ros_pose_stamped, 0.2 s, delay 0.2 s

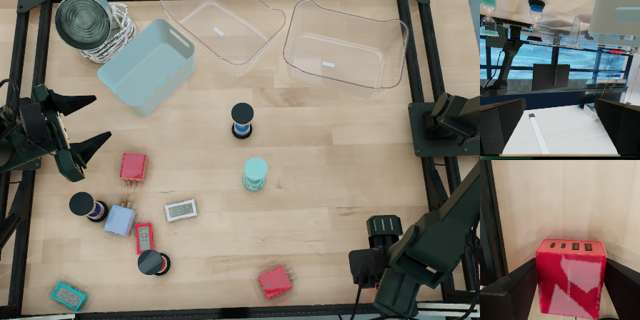R -302 -296 21, -14 0 -99, 99 0 -14, 50. L -10 242 173, 40 -91 -6, 91 40 -11, 80. Camera -308 -4 909, 27 -2 -96, -4 -100 1
right_pose: {position: {x: -0.3022, y: -0.2965, z: 0.0206}, orientation: {x: -0.706, y: -0.705, z: 0.048, w: 0.050}}
right_gripper: {position: 0.0497}
left_pose: {position: {x: -0.0100, y: 0.2421, z: 0.1730}, orientation: {x: 0.363, y: 0.632, z: -0.407, w: 0.551}}
left_gripper: {position: 0.0798}

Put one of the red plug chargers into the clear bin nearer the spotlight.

right_pose: {position: {x: -0.3001, y: -0.2947, z: 0.0248}, orientation: {x: -0.707, y: -0.704, z: 0.048, w: 0.050}}
right_gripper: {position: 0.0080}
left_pose: {position: {x: -0.0097, y: 0.2421, z: 0.1731}, orientation: {x: 0.363, y: 0.632, z: -0.407, w: 0.551}}
